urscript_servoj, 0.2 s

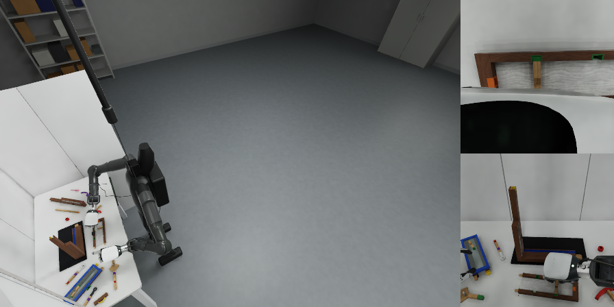R joints -60 -37 88 -8 -44 4 11, 421 -21 38, -1 -1 -100, 16 99 -1, 19, tips -58 133 172, -53 175 166, -41 122 106, -58 127 97, -85 124 93. L joints -3 60 -47 -26 4 19 55, 405 267 171, 66 -60 -44, 69 26 68, 44, tips -5 120 188, -5 184 181, 5 124 115, 24 130 113, 45 130 116. Camera -29 1224 1692, -37 -59 -72, -84 53 0
servoj([-1.0486, -0.6487, 1.5382, -0.1311, -0.7726, 0.0739, 0.1918]) # right
rq_move(205) # right
set_thumb([-0.058, 0.133, 0.172]) # right
set_index([-0.053, 0.175, 0.166]) # right
set_middle([-0.041, 0.122, 0.106]) # right
set_ring([-0.058, 0.127, 0.097]) # right
set_little([-0.085, 0.124, 0.093]) # right
servoj([-0.0472, 1.0388, -0.8118, -0.4511, 0.0688, 0.3388, 0.9649]) # left
rq_move(136) # left
set_thumb([-0.005, 0.120, 0.188]) # left
set_index([-0.005, 0.184, 0.181]) # left
set_middle([0.005, 0.124, 0.115]) # left
set_ring([0.024, 0.130, 0.113]) # left
set_little([0.045, 0.130, 0.116]) # left

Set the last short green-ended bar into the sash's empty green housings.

servoj([-1.0550, -0.6493, 1.5290, -0.1382, -0.7761, 0.0837, 0.1853]) # right
rq_move(186) # right
set_thumb([-0.058, 0.134, 0.172]) # right
set_index([-0.053, 0.174, 0.166]) # right
rq_move(121) # left
